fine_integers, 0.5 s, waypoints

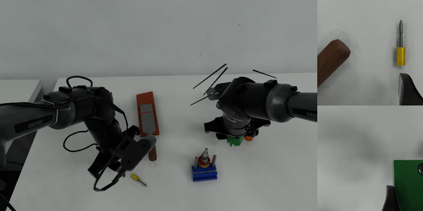R 387 -150 64, 32 -19 -93, -5 -98 18, 44. L 307 131 50, -11 -14 -99, -78 62 0, 22. Camera 25 29 580, 67 2 -74, -2 -100 -5
38721,-15017,6399,29106,-254,4802,4399,30706,13066,4968,13010,-26855,1130,2178

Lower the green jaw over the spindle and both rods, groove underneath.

37777,-13454,8758,30111,5612,3267,0,30706,13056,4979,13010,-26854,1131,2268
